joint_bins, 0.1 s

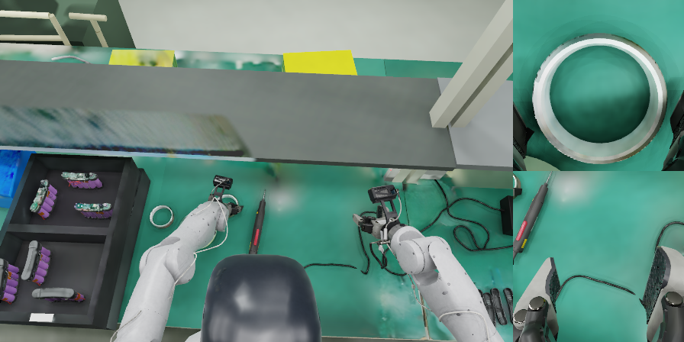R joints -84 -8 95 -121 2 15 48, 455 -311 353, 66 31 -69, 28 -95 -17, 71. L joints 12 -93 65 -29 -62 6 -9, 610 134 11, 55 -9 -83, -18 -98 0, 113. Camera 42 -7 1376, 47 2 -88, 5 -100 0

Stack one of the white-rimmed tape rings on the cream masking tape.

128 128 128 128 128 128 128 153 129 127 128 131 128 127 126 155
